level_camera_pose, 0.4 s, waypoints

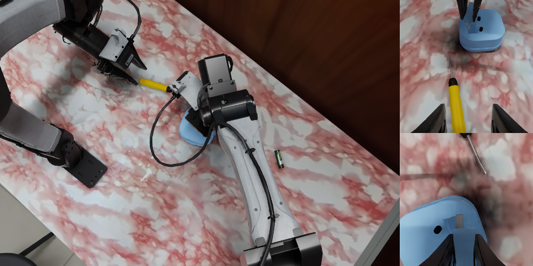R 3 689 173, -25 95 21, 66 1 75, 19. L -150 649 259, 69 62 -37, -46 -2 -89, 40. Camera 757, 0 99 17, 100 0 0
R501672293475595521566501575019 L462662315569562463454498411040

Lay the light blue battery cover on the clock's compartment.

R501676294475594522567500575015 L462662315569562463454498411041
